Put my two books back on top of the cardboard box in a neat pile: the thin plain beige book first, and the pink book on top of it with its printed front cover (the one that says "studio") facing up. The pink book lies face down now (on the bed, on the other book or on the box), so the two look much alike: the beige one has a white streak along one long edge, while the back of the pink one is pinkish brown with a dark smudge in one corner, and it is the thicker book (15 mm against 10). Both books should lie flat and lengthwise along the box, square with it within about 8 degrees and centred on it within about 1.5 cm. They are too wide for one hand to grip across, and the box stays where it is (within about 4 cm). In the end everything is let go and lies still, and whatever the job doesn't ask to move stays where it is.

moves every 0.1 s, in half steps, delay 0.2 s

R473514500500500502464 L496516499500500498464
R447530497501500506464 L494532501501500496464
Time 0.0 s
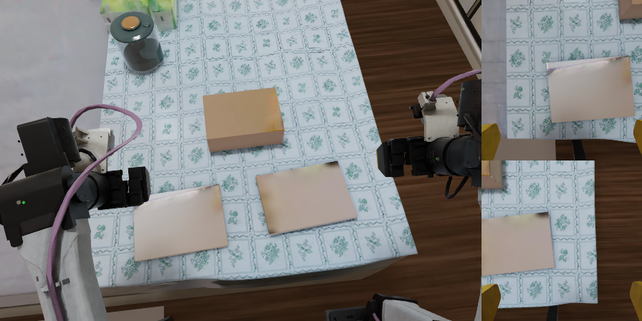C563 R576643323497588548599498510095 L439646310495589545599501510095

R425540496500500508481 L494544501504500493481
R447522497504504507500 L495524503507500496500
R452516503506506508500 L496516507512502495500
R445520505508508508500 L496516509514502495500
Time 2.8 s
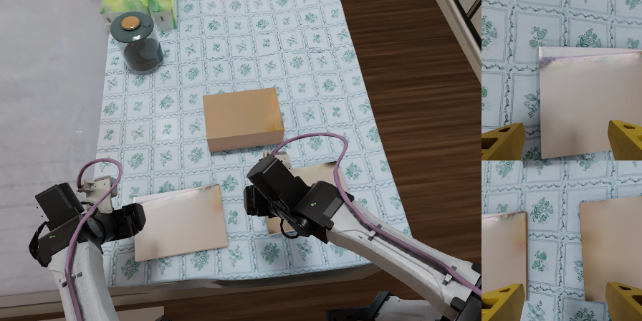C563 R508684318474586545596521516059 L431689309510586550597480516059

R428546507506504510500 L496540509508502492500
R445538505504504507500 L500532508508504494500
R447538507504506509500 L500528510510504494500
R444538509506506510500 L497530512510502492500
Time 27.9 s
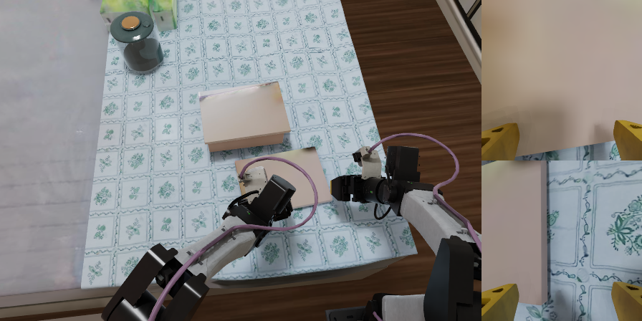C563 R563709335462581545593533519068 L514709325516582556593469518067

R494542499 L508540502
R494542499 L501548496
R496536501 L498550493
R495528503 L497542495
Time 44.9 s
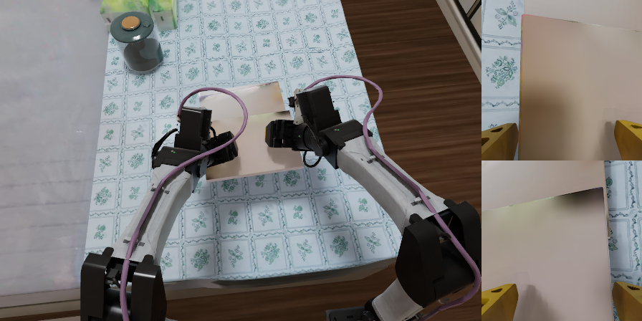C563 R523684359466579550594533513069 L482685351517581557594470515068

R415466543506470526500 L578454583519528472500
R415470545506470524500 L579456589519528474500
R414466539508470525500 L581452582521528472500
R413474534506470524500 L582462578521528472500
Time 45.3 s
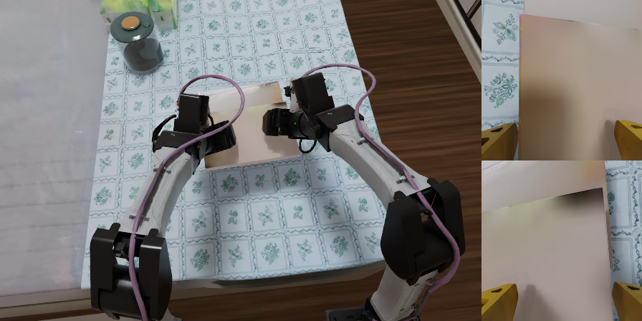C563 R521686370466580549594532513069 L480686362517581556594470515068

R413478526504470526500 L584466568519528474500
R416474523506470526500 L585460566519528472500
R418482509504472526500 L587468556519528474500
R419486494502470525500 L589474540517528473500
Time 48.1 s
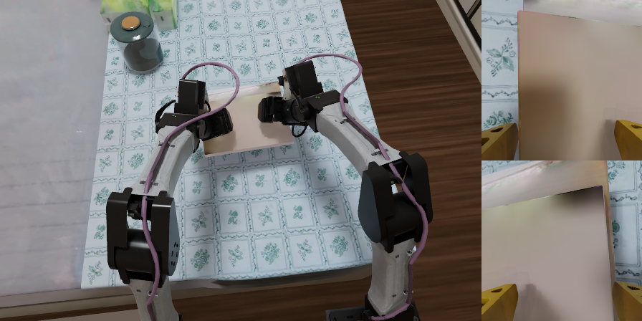C563 R520693381465580548594532514069 L478694372518582554594470515068

R545450493500496500500 L476446498507500496500
R549424483504496501500 L483424486508498492500
R556414473511490507526 L496416468516492483500
R564406464518488513526 L505420456523488475500
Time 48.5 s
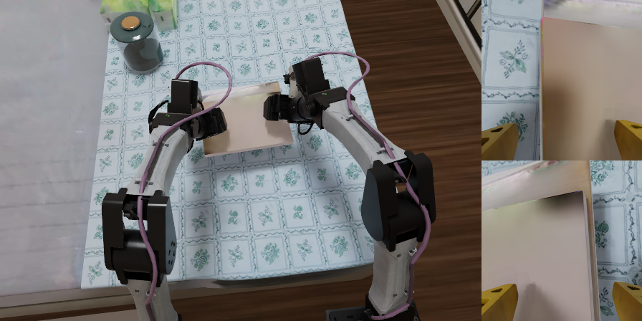C563 R524692382466581547594533513069 L474693372517582554594470516068

R576420461521484515514 L510452445525480467500
R579444464522482518500 L511474453528476462500
R551466476519482513500 L511482480527480467500
R541470477521480514500 L516476485531478466500
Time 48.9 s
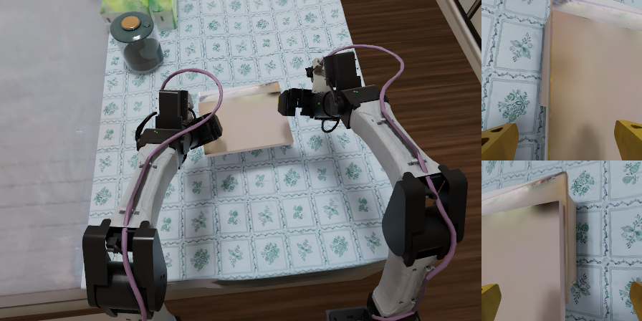C563 R536681378461576551592537516094 L473686362519577560590462520068

R540464479523480514500 L520466486538476462500
R532462477523480514500 L526470469541472459500
R529458484522484512500 L530466470544468457500
R511462490519486507500 L540464479546468456500
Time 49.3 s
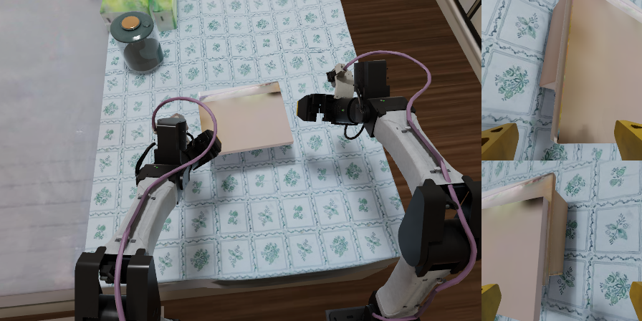C563 R545681375453571553588541522094 L472690352521570568581449528068

R497470489513488505500 L542464481548466454500
R493476488510490502500 L543464486548464454500
R493480488508492502500 L544462490548462454500
R495480488508494502500 L550458498549462452500
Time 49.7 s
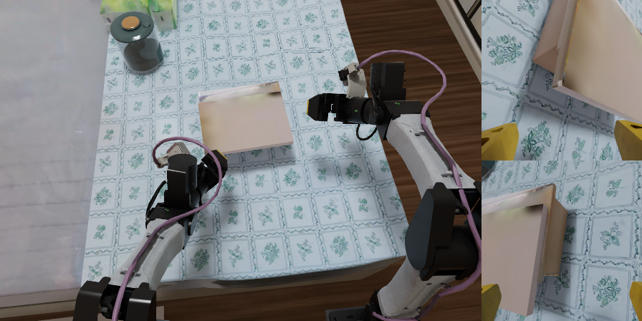C563 R549678375450566555586543527094 L478694343521557579567432531068

R497480489508494502500 L551458502549460452500
R497482487508494502500 L551466511547458450500
R495482486506494501500 L550478512545458449500
R495482486506494501500 L547476520543456449500
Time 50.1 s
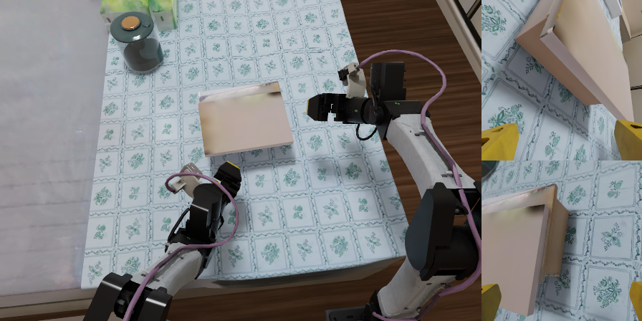C563 R548678375449566556586543528094 L487695338516541590550418528068

R495480488506494501500 L545472526546456447500
R497480487506494501500 L525460525540466456500
R497480489506494501500 L522454536539468458500
R497480489506494501500 L520454536537472460500
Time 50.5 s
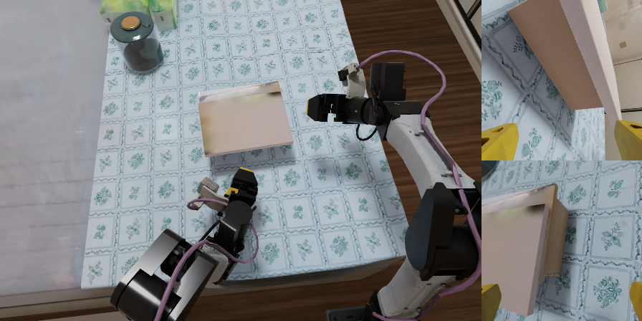C563 R548678375449566555586543528094 L497700338506527596533409524068

R497480487506494501500 L528468538532474463500
R497480489506494501500 L522480520522484470500
R497480489506494501500 L516482518519486474500
R495480488506494501500 L512486517516488477500
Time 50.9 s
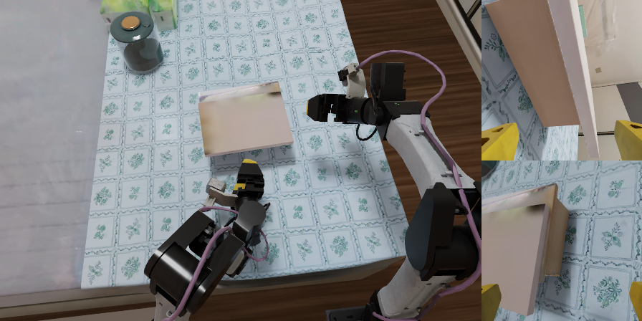C563 R548678375449566555586543528094 L500697344496514599517402514068

R495480488506494501500 L518494521515490479500
R497480489506494501500 L518498517513492481500
R497480489506496501500 L517498514513492482500
R497480489506496501500 L517496516513492482500
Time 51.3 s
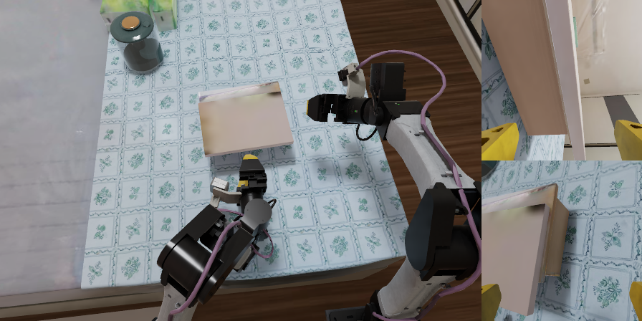C563 R548678375449566555586543528094 L501696346490508599509401509068

R497480487506496501500 L518498517513494482500
R499480489506496501500 L516500512510496486500
R499480489506496501500 L513500505507500489500
R497480489506496501500 L512500501506502493500
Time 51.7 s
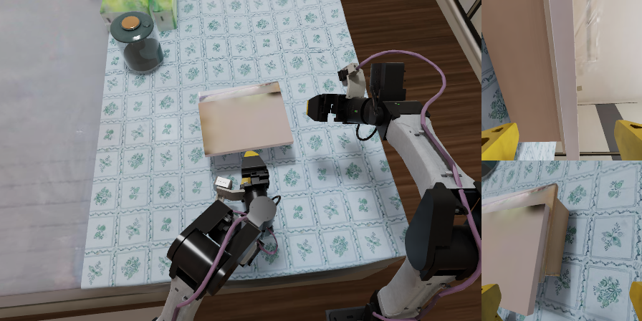C563 R548678375449566555586543528094 L502696349486504599503400505068

R497480487506496501500 L512500501504502493500
R497480487506496501500 L512502501503502495500
R499480489506496501500 L513502499503502495500
R499480487506496501500 L515502499503504495500
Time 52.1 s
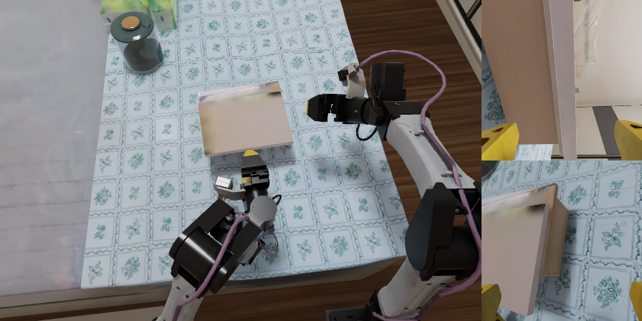C563 R548678375449566555586543528094 L502696349485503599501400503068

R499480487506496501500 L514502501503504495500
R499480489506496501500 L514502501503504495500
R497480489506496501500 L514502501503504495500
R497480489506496501500 L514502501503504495500
R497480489506496501500 L514502501503504495500
R499480489506496501500 L514502501503504495500
